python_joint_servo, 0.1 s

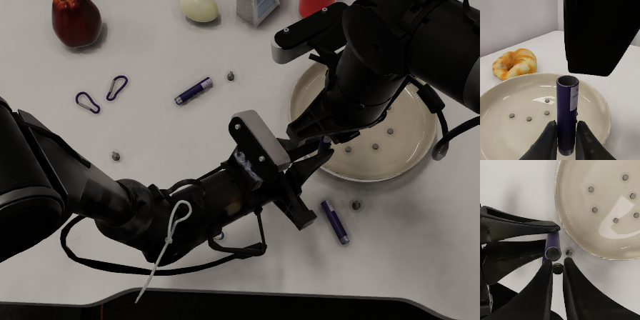R joints 40 98 -75 -2 64 5, 280 -85 170, 9 7 -99, 57 -82 0, 7. L joints -56 119 -39 1 -63 2, 281 -70 106, 57 -78 -24, -81 -59 0, 11. Camera -9 -8 715, 41 5 -91, 7 -100 -2
right.servo_j([0.702, 1.713, -1.314, -0.030, 1.109, 0.087])
right.gripper.move(0.007)
left.servo_j([-0.970, 2.082, -0.683, 0.022, -1.103, 0.040])
left.gripper.move(0.011)

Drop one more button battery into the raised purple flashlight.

right.servo_j([0.710, 1.744, -1.331, -0.030, 1.092, 0.096])
right.gripper.move(0.000)
left.gripper.move(0.000)
